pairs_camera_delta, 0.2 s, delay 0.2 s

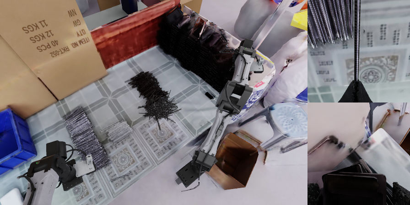R 519 -158 941, 55 28 79, -8 96 -29, 79. L -332 328 714, 0 52 85, 49 75 -46, 3. Camera 861, 0 -51 -86

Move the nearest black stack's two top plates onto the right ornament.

R: position x=+3 y=-14 z=-9 rotation rx=+3.5 ry=+1.6 rz=-0.5 grip=+1 | L: position x=+0 y=+0 z=+0 rotation rx=-0.1 ry=-0.1 rz=+0.1 grip=-3
